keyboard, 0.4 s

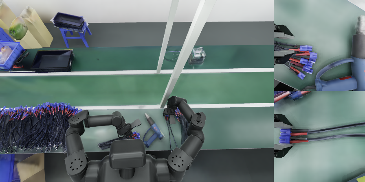R 293 1258 413, 0 100 0, -100 0 -5, 35. L -53 1186 240, 16 98 9, 49 0 -87, 27. Camera 1274, 1 88 47, 100 -1 0

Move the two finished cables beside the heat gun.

R> d2 r2 w1 x11 L> d12 f8 w2 x1
